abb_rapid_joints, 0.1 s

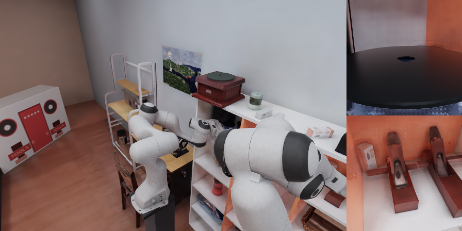R joints -38 -26 51 -163 24 188 53, 468 -291 216, 69 -19 -70, -26 -97 0, 55. L joints -98 -88 106 -126 0 194 139, 659 370 75, 82 -51 -26, -53 -85 0, 75. Camera -411 -365 842, 54 70 -47, 79 -61 0
T_ROB_R: MoveAbsJ [-37.7,-25.9,50.6,-163.3,23.8,187.5,52.6], vmax, fine, tool0;
T_ROB_R: g_MoveTo 54.8;
T_ROB_L: MoveAbsJ [-98.5,-88.4,105.8,-126.5,0.3,193.6,139.4], vmax, fine, tool0;
T_ROB_L: g_MoveTo 75.4;

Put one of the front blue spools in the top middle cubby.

T_ROB_R: g_MoveTo 54.7;
T_ROB_L: MoveAbsJ [-98.3,-87.1,106.2,-126.9,0.2,192.7,138.7], vmax, fine, tool0;
T_ROB_L: g_MoveTo 70.2;
